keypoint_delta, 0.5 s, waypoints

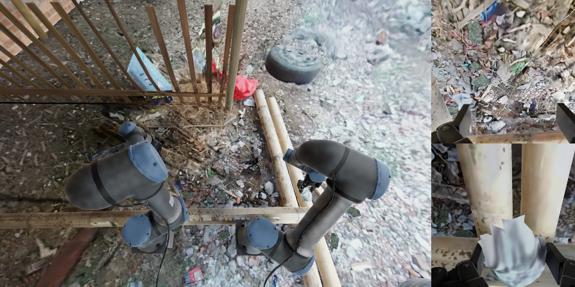R 590 1187 346, -1 92 -38, 100 4 7, 66. L -264 1025 504, 43 91 -1, 1 0 100, 88. Camera 1445, 2 87 50, 100 -2 0

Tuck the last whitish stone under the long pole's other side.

R509502495544502501463498498 L500500500500500495500500504
